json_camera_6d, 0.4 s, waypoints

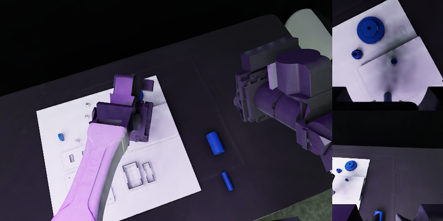R 168 -20 594, -31 -36 88, 92 -37 17, 28. L -85 70 745, 6 4 100, 99 12 -6, 41. Camera 761, -1 -42 -91
{"right": {"position": [0.168, -0.020, 0.594], "rotation": [-0.261, -0.860, -0.439, 0.915, -0.365, 0.170], "gripper": 0.028}, "left": {"position": [-0.085, 0.070, 0.745], "rotation": [0.127, -0.991, 0.034, 0.990, 0.124, -0.062], "gripper": 0.041}}

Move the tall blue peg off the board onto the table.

{"right": {"position": [0.168, -0.020, 0.594], "rotation": [-0.261, -0.860, -0.439, 0.915, -0.365, 0.170], "gripper": 0.028}, "left": {"position": [-0.085, 0.075, 0.760], "rotation": [0.117, -0.992, 0.050, 0.992, 0.114, -0.056], "gripper": 0.042}}
